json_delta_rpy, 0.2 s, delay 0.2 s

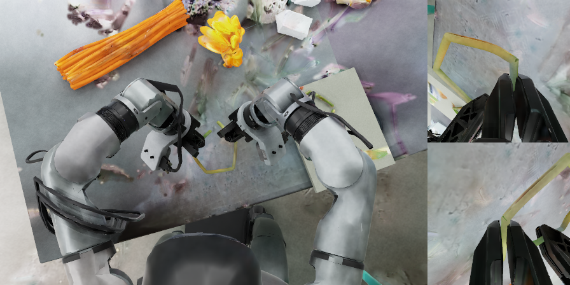R 274 -21 61, -20 40 -89, -61 66 44, 3. L 258 38 62, -20 -41 -89, 61 66 -44, 3. Camera 151 1 871, 13 1 -99, 4 -100 -1

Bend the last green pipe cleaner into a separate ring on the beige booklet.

{"right": {"position": {"x": -4.9, "y": -0.5, "z": -0.4}, "rotation": {"roll": 0.3, "pitch": -0.5, "yaw": 3.1}, "grip": 0.00}, "left": {"position": {"x": 3.7, "y": -1.0, "z": 0.0}, "rotation": {"roll": 0.6, "pitch": 0.5, "yaw": -3.6}, "grip": 0.00}}
